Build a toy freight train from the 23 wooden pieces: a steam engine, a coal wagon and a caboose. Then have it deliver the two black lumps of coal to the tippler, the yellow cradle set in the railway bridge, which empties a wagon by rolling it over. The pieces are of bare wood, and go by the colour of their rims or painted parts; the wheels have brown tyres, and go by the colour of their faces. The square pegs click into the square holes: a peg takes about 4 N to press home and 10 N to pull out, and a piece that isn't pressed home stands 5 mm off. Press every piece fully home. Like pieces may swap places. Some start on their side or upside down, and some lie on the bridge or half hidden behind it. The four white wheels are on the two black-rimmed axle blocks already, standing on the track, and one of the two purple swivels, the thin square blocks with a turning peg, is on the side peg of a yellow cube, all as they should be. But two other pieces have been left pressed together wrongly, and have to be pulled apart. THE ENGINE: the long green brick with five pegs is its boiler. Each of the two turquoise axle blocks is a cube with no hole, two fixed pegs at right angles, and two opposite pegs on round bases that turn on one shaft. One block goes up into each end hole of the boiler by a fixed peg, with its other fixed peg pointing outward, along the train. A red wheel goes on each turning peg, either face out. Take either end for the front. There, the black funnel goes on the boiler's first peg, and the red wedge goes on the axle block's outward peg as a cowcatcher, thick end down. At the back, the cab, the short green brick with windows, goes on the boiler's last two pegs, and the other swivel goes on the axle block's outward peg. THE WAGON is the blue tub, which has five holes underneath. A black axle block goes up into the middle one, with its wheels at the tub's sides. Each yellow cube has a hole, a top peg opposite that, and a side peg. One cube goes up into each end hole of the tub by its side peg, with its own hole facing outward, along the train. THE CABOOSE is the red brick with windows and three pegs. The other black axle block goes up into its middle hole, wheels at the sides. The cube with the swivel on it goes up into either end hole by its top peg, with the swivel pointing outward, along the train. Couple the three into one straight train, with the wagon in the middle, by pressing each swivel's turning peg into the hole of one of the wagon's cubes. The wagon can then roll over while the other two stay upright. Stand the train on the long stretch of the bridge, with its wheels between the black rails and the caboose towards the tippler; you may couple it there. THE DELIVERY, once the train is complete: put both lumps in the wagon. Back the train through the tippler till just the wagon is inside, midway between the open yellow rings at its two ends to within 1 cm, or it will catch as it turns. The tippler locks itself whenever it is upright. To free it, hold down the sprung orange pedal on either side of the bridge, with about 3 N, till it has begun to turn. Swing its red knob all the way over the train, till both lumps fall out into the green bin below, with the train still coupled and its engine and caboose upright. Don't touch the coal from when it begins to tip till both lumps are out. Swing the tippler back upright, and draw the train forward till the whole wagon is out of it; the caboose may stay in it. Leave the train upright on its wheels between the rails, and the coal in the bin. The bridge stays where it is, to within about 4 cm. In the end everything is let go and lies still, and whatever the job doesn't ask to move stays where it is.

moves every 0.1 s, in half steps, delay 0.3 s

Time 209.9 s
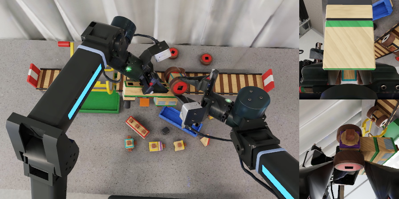C571 R517637309422527557486581443051 L510645308573565479476554581031

R519512523499516493490 L539452460488510476490
R519514520499516493490 L541454458488510476490
R514510514502512490490 L528470469490508482490
R509508508504508489490 L521482478493506488490
